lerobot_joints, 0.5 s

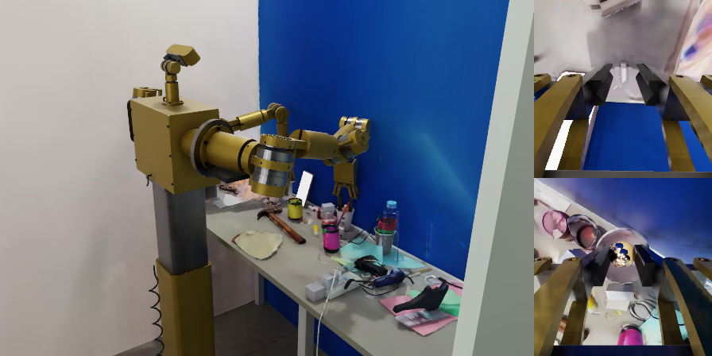R joints -16 85 59 -28 31 87 -2, 619 -153 92, 18 9 -98, 45 -89 0, 31. L joints 8 89 84 20 8 -96 -14, 589 204 57, 9 0 -100, -2 100 0, 31. Camera -727 -1442 890, 55 76 -34, 81 -59 0
{"right_j1.pos": -15.8, "right_j2.pos": 85.1, "right_j3.pos": 58.6, "right_j4.pos": -27.9, "right_j5.pos": 30.8, "right_j6.pos": 86.6, "right_j7.pos": -1.8, "right_grip.pos": 34, "left_j1.pos": 8.3, "left_j2.pos": 89.5, "left_j3.pos": 84.0, "left_j4.pos": 19.7, "left_j5.pos": 8.4, "left_j6.pos": -96.5, "left_j7.pos": -13.7, "left_grip.pos": 34}

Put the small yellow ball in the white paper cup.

{"right_j1.pos": -15.7, "right_j2.pos": 84.5, "right_j3.pos": 58.3, "right_j4.pos": -30.1, "right_j5.pos": 31.4, "right_j6.pos": 88.5, "right_j7.pos": -1.0, "right_grip.pos": 26, "left_j1.pos": 8.3, "left_j2.pos": 89.5, "left_j3.pos": 84.0, "left_j4.pos": 19.7, "left_j5.pos": 8.4, "left_j6.pos": -96.5, "left_j7.pos": -13.7, "left_grip.pos": 33}
